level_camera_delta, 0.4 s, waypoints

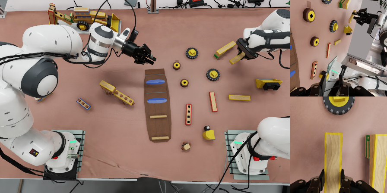R 575 969 580, -6 100 0, -54 -3 84, 31. L 20 843 484, 88 33 -35, 41 -89 19, 29. Camera 1057, -2 95 31, 100 3 0

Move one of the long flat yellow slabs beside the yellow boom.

R539535486501506494469 L500500500500500500501
